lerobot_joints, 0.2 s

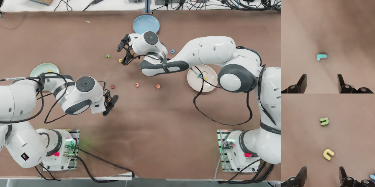R joints 32 55 24 -78 -25 158 1, 525 145 77, 21 44 -87, 88 -47 -3, 55. L joints -46 -16 -7 -168 0 153 66, 210 261 96, 4 0 -100, -87 50 -3, 53. Camera -53 29 1036, 33 2 -94, 0 -100 -2
{"right_j1.pos": 31.9, "right_j2.pos": 55.1, "right_j3.pos": 23.7, "right_j4.pos": -78.4, "right_j5.pos": -25.0, "right_j6.pos": 157.8, "right_j7.pos": 0.8, "right_grip.pos": 65, "left_j1.pos": -45.9, "left_j2.pos": -15.7, "left_j3.pos": -7.2, "left_j4.pos": -167.6, "left_j5.pos": 0.2, "left_j6.pos": 153.0, "left_j7.pos": 65.9, "left_grip.pos": 62}

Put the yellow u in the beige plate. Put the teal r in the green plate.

{"right_j1.pos": 34.4, "right_j2.pos": 59.9, "right_j3.pos": 22.3, "right_j4.pos": -70.5, "right_j5.pos": -25.6, "right_j6.pos": 155.4, "right_j7.pos": 0.1, "right_grip.pos": 65, "left_j1.pos": -46.6, "left_j2.pos": -8.1, "left_j3.pos": -7.0, "left_j4.pos": -164.3, "left_j5.pos": -1.7, "left_j6.pos": 156.0, "left_j7.pos": 66.6, "left_grip.pos": 62}
